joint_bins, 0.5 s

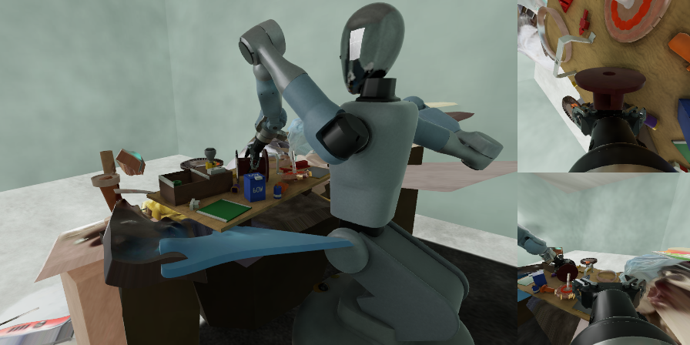R joints -122 54 122 120 67 -34 -53, 301 -464 876, 90 34 -26, 35 -94 0, 104. L joints 102 85 -72 -105 -54 36 19, 554 -11 691, 60 -3 -80, -65 56 -51, 103. Camera -327 901 1052, 63 -72 -29, -75 -66 -1

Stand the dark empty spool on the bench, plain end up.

128 128 128 128 128 128 128 255 132 129 130 131 129 127 126 254
